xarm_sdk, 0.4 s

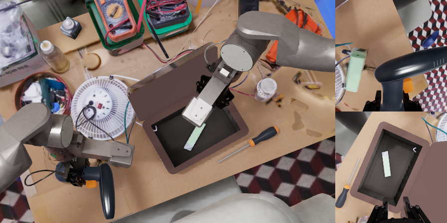R 293 -174 176, -11 23 -97, 88 47 1, 28. L 262 172 149, -29 6 -95, -82 50 28, 39. Camera 139 5 1097, 18 -8 -98, -41 -91 0
right.set_servo_cartesian([293.1, -174.2, 175.6, 179.5, -14.9, 118.2])
right.set_gripper_position(340)
left.set_servo_cartesian([261.9, 172.5, 149.4, 163.4, -5.6, -119.7])
left.set_gripper_position(472)

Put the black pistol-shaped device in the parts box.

right.set_servo_cartesian([372.1, -249.7, 250.8, 179.6, -30.2, 107.1])
left.set_servo_cartesian([269.3, 57.4, 151.3, 160.4, -1.6, -96.7])
left.set_gripper_position(286)
